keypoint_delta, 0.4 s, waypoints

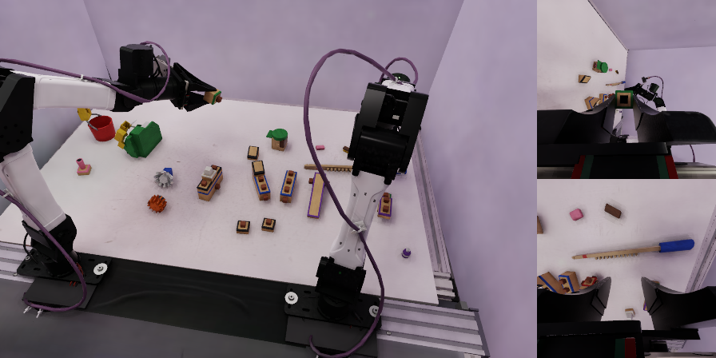R 269 636 721, -3 90 43, 98 12 -18, 61. L -155 495 811, 73 28 62, 34 -94 3, 31. Camera 727, 0 71 70, 100 0 0

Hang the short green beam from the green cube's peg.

R527511470505528438512514425 L496489500497509500504487503
